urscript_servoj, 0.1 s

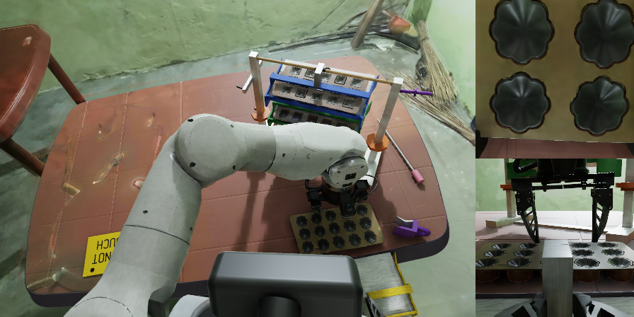R joints 21 88 -89 -108 1 -50 12, 159 -155 39, 97 24 -4, 24 -97 0, 14. L joints -6 -100 39 -67 -18 -7 -54, 396 -119 22, 1 -3 -100, -22 97 -3, 82. Camera -4 -11 851, 54 17 -82, 9 -99 -14
servoj([0.3729, 1.5369, -1.5518, -1.8923, 0.0159, -0.8665, 0.2078]) # right
rq_move(212) # right
servoj([-0.1030, -1.7540, 0.6819, -1.1754, -0.3165, -0.1159, -0.9358]) # left
rq_move(1) # left

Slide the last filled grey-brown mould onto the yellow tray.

servoj([0.3757, 1.5378, -1.5540, -1.8933, 0.0148, -0.8654, 0.2062]) # right
rq_move(255) # right
servoj([-0.1011, -1.7480, 0.6761, -1.1905, -0.3271, -0.1062, -0.9359]) # left
rq_move(0) # left
